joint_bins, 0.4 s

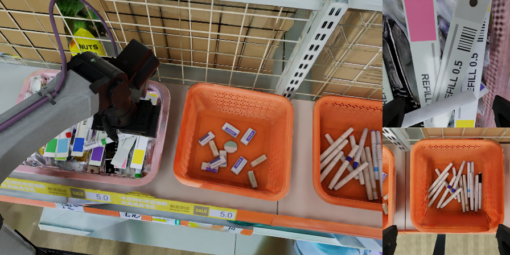R joints -13 74 90 -79 -7 -12, 272 -353 298, 46 1 -89, 1 -100 -1, 90. L joints -28 102 81 -64 -1 -27, 311 150 119, 9 -3 -100, -2 -100 3, 79. Camera 53 -14 803, 37 5 -93, 13 -99 0

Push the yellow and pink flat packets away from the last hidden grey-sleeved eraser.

128 128 128 128 128 128 255 128 135 129 128 128 128 227
